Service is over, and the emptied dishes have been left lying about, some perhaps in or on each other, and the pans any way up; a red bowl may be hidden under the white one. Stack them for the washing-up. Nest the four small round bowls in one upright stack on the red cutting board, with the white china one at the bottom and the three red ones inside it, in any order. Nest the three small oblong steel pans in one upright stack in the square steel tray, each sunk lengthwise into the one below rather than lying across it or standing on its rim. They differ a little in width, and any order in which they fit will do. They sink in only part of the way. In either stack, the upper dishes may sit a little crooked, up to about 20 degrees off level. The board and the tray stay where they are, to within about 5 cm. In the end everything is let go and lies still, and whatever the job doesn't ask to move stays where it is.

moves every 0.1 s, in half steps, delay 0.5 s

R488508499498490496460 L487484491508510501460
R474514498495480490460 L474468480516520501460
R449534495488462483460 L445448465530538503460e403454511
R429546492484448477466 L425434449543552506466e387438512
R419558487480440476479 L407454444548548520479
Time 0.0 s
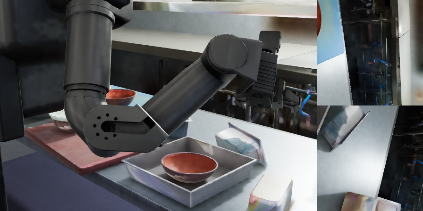C516 R571571486532557576592499462107e479562418 L453578637582529549551498414107e362568537

R417558490480436474489 L404468442549542526490
R419558489479436472500 L402488437551538533500
R419556489481436472500 L400502437554532539500
R419554489481436472500 L402522435550528546500
R419554489479436472500 L404534436549526550500
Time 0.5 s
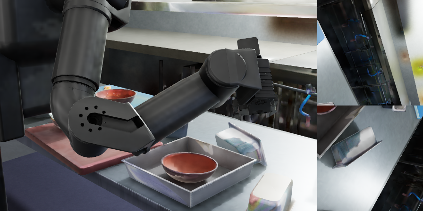C516 R560576487516559579598480495052e474557410 L442564628594520527521524405051e346560539

R419552491482438474500 L406558436543522554500
R421548493482438474500 L408578436539518559500
R441536493486456481500 L412590436536514561500
R462522497493472489500 L416594437534512561500
R480512500498486496500 L439570451526508544500
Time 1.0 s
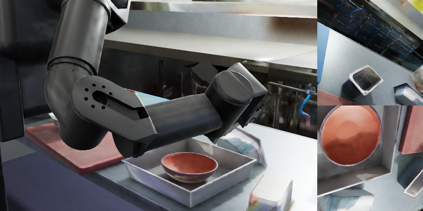C516 R539589485489571569573459554046e475549401 L418562611589544510476566428045e330546531

R492504501 L461544465517506529500e498468454
L482520484507502513500e490472481
L495506488
hold
hold
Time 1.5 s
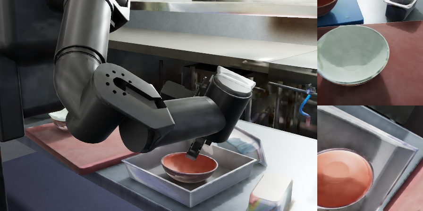C516 R524598483478581554538456582046e480544398 L396584596557579521431560460045e327537515

hold
L505512493
L511524489498500498500
L527548489e499504508
L540568494498500496500e500512518
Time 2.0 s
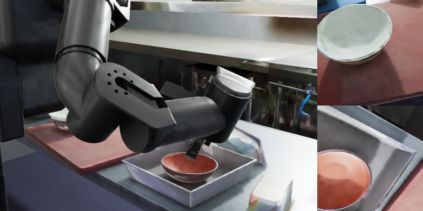C516 R524598484477581554537456582046e480544398 L392588593550583525425555464045e327534510

L541570492
L540564502
L539552510e505524534
L535544513e497516538
L523530508
L516518505
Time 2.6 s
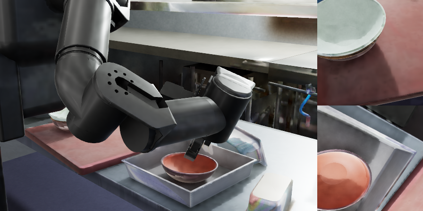C516 R524598484477581554537456582046e480544397 L397599591550583524426556463045e327536511

L509508505
L504502504e497498510
L502500504e495496509
hold
hold
